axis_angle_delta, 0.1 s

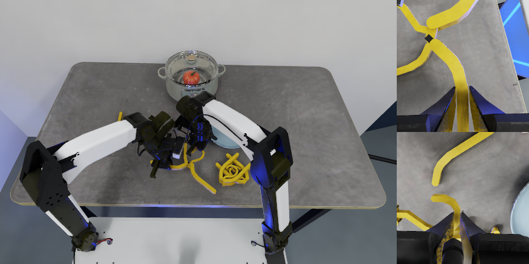R 293 -64 110, -2 -1 -100, 86 -51 -1, 6. L 223 46 105, -8 -28 -96, -96 27 0, 12. Camera -151 -42 852, 57 -1 -82, 0 -100 2

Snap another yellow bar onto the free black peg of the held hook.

right position: 0.0 0.1 0.0; rotation: 0.39 -0.84 0.37 0.2; gripper: 0.0
left position: 0.5 -1.1 0.0; rotation: -0.91 -0.25 -0.32 0.5; gripper: 0.0
